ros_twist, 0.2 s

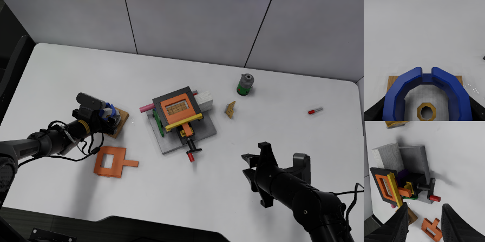R 284 -178 216, 48 39 -79, -77 -24 -59, 31. L 419 249 54, 68 -20 -71, -27 -96 1, 62. Camera 101 -46 870, 38 6 -92, 16 -99 0

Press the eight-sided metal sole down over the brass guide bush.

right_twist: {linear: {x: 0.000, y: 0.000, z: 0.000}, angular: {x: 0.00, y: 0.00, z: 0.00}}
right_gripper: {position: 0.031}
left_twist: {linear: {x: 0.000, y: 0.000, z: 0.000}, angular: {x: 0.00, y: 0.00, z: 0.00}}
left_gripper: {position: 0.020}
